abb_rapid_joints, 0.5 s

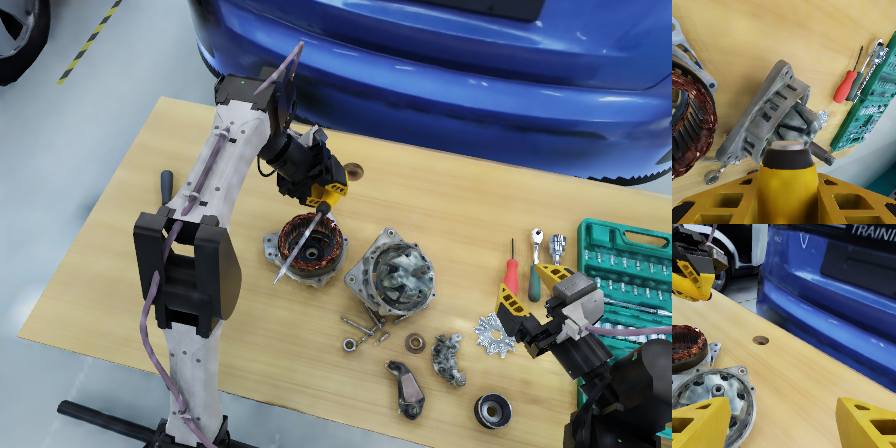R joints -9 62 28 24 -49 -17, 330 -154 245, 75 65 -12, 66 -74 15, 52. L joints 3 128 123 -85 41 -20, 437 145 185, 5 -66 -75, 38 -69 62, 22. Camera 47 37 824, 46 12 -88, 26 -97 0
T_ROB_R: MoveAbsJ [-9.0,62.3,27.8,23.9,-48.8,-17.0], vmax, fine, tool0;
T_ROB_R: g_MoveTo 52.4;
T_ROB_L: MoveAbsJ [3.0,127.6,123.2,-85.2,41.4,-20.1], vmax, fine, tool0;
T_ROB_L: g_MoveTo 21.6;

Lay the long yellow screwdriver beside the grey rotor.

T_ROB_R: MoveAbsJ [-9.6,57.8,21.7,33.8,-60.3,-15.0], vmax, fine, tool0;
T_ROB_L: MoveAbsJ [-0.8,119.5,114.6,-88.3,51.6,-30.4], vmax, fine, tool0;
T_ROB_L: g_MoveTo 0.0;
